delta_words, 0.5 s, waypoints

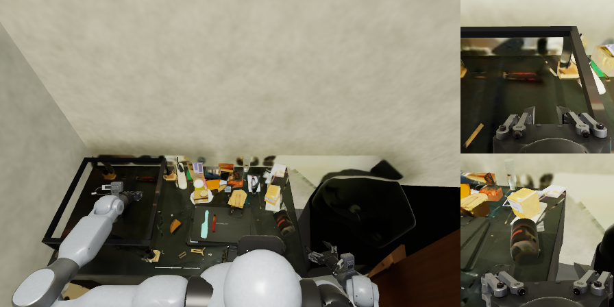R 389 1114 387, -21 60 77, 97 3 25, 90. L -466 1079 636, 3 74 67, 100 -3 -1, 35. Camera 1276, 0 77 64, 100 0 0

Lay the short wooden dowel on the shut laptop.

L left 176 down 126 near 18 tipnear 7 cw 4 tipleft 2 open 1
